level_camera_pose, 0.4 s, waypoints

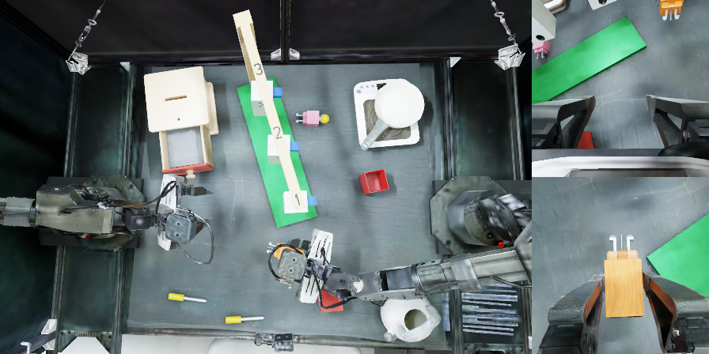R 11 762 -92, -63 75 20, 29 -1 96, 36. L -169 708 15, 68 73 9, -15 25 -96, 57. Camera 851, -5 99 11, 100 5 0
R503690227437575520529499596036 L458677254568573509485525404057

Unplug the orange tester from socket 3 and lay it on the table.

R489695227437574521532500595025 L455678247556583503477519404056
